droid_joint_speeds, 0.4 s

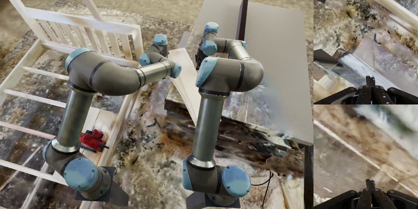R joints 83 -43 67 -110 -86 -116, 762 -249 23, -7 7 -100, -94 -34 4, 0. L joints 56 -48 79 -125 -94 36, 674 -13 20, 2 -9 -100, 94 34 -1, 1. Camera -153 -3 987, 53 2 -85, 4 -100 0

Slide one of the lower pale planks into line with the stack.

[0.01, 0.05, -0.10, 0.05, 0.00, 0.01, 1.00, 0.02, 0.03, -0.05, 0.03, 0.00, 0.02, 1.00]
